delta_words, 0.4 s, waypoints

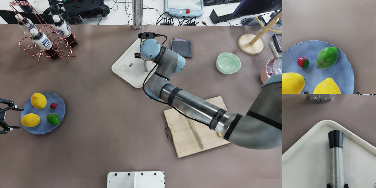R 40 789 528, -1 89 47, 100 -1 4, 23. L -534 700 137, 47 88 4, 8 0 -100, 75. Camera 816, 1 94 35, 100 -1 0

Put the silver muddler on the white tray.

R left 1 down 4 near 2 tipaway 0 close 23 L left 1 ccw 1 close 1
